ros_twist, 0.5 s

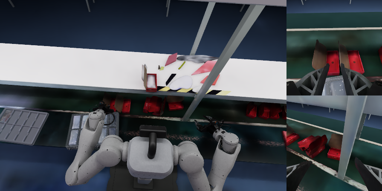R 306 -356 325, 78 42 -47, 47 -88 0, 82. L 380 337 287, 78 0 -63, -1 -100 0, 25. Camera -174 42 1321, 54 2 -84, 7 -100 2

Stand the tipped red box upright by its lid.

right_twist: {linear: {x: 0.107, y: 0.193, z: -0.108}, angular: {x: 0.57, y: -0.13, z: -0.03}}
right_gripper: {position: 0.082}
left_twist: {linear: {x: 0.000, y: 0.000, z: 0.000}, angular: {x: 0.00, y: 0.00, z: 0.00}}
left_gripper: {position: 0.026}
